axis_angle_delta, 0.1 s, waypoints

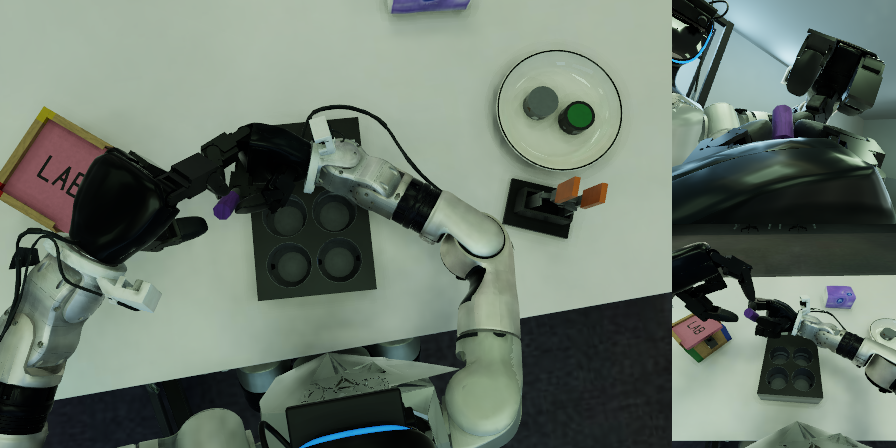R 267 90 211, -66 43 61, 66 72 22, 17, tips -28 74 127, -27 99 122, -56 44 53. L 258 104 244, -4 -61 -79, 55 -67 49, 35, tips 25 61 123, 30 108 124, 53 40 49. Camera 154 -9 780, 12 -2 -99, -16 -99 0

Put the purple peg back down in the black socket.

right position: 0.0 0.0 0.0; rotation: 0.24 0.64 0.74 0.8; gripper: 0.0; thumb: 0.0 0.0 0.0; index: 0.0 0.1 0.0
left position: 0.0 -0.7 -1.3; rotation: 0.88 -0.28 0.38 0.9; gripper: 4.1; thumb: 0.0 0.1 0.0; index: 0.0 -0.2 0.0; middle: 0.0 0.0 0.0
